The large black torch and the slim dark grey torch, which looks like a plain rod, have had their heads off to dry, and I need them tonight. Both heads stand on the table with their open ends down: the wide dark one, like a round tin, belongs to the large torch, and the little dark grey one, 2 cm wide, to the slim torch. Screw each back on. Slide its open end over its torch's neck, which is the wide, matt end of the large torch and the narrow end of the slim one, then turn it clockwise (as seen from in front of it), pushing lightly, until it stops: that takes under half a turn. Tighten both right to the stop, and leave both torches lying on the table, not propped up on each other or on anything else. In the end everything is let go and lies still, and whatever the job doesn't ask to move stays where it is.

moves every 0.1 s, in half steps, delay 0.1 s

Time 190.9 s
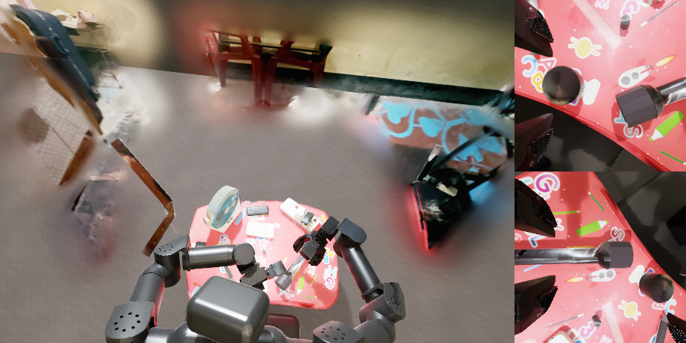C561 R550812317475593474428500569059e589728259 L495815288500600500543500410083e424734294

R497506494e503492506 L500504498e502490510
Le502488510
hold
hold
hold
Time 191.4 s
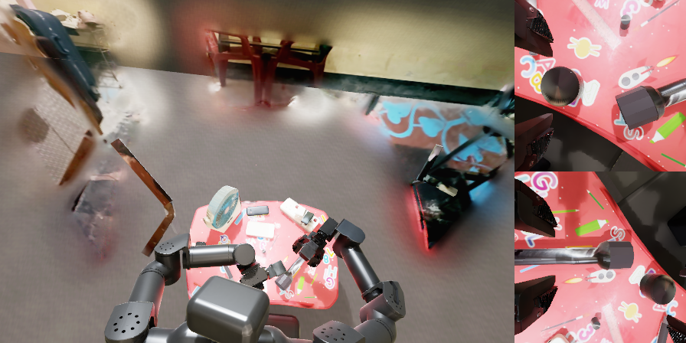C561 R550813316475593474428500569059e589727259 L495816288500600500543500410083e424734295

hold
R495520495 L502514498500492500500
R490542488498498500500 L502530498500482500500
R484558478498498500495 L499542496498482500500
R482560479498498500495 L498544498498488500500
R487552480498498500493 L498536500500494500500e504502497
R487544484498500500495 L500530500e506500501
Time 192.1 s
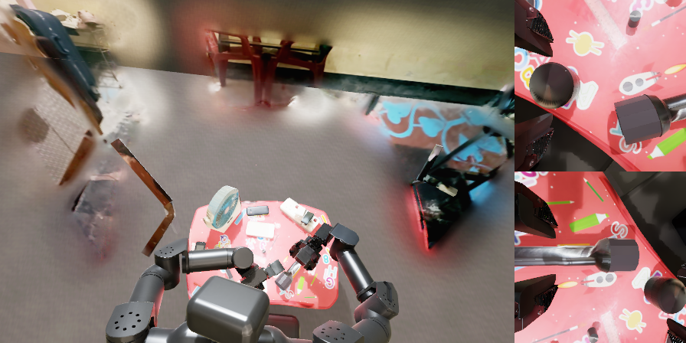C561 R547824314475593474427500568055e586730260 L495824288500600499553499415083e423736292

R492532487 L498522502
R492522491 L498516502
R497512494500500500460 L500508500500500500460
R497506496500500500460 L500504500500500500460
R499504496500498500460 L500504500500500500460
